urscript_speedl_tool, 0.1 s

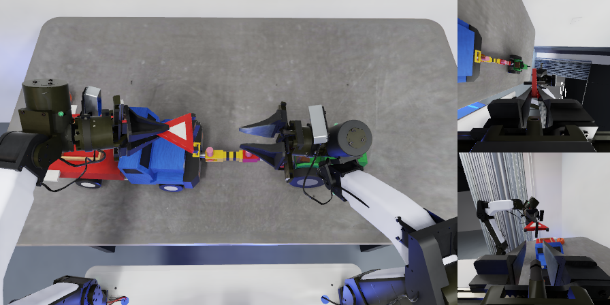R 34 542 270, -99 -12 1, -1 12 99, 32. L -118 520 274, 92 31 22, 29 -95 13, 10. Camera 835, 1 91 41, 100 -1 0

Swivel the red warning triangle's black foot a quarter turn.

speedl(in_tool([0.009, -0.005, 0.016, 0.00, 0.10, 0.01]), a=5) # right
rq_move(167) # right
speedl(in_tool([-0.020, 0.018, 0.028, -0.07, -0.07, -0.05]), a=5) # left
rq_move(255) # left
